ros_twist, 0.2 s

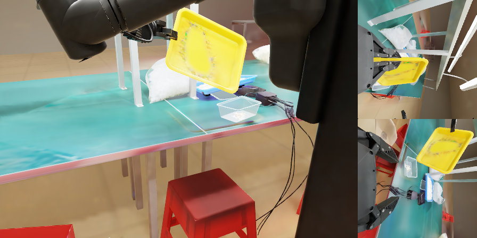R 263 -320 213, 77 25 -58, 29 -96 -4, 108. L 504 123 345, 57 -78 -25, -79 -60 8, 11. Camera -486 532 448, 85 -37 -38, -40 -92 0

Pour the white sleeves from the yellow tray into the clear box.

right_twist: {linear: {x: 0.000, y: 0.000, z: 0.000}, angular: {x: 0.00, y: 0.00, z: 0.00}}
right_gripper: {position: 0.108}
left_twist: {linear: {x: 0.016, y: 0.170, z: -0.135}, angular: {x: -0.26, y: 0.74, z: 0.32}}
left_gripper: {position: 0.000}
